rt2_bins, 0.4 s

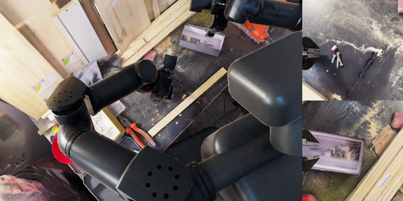R 441 -219 95, 7 12 -99, 82 -57 -1, 18. L 286 78 26, 2 -1 -100, -67 -75 0, 6. Camera 63 232 956, 24 -12 -96, -44 -90 0

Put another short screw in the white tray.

0 128 128 128 128 128 128 209 125 155 158 100 97 129 255
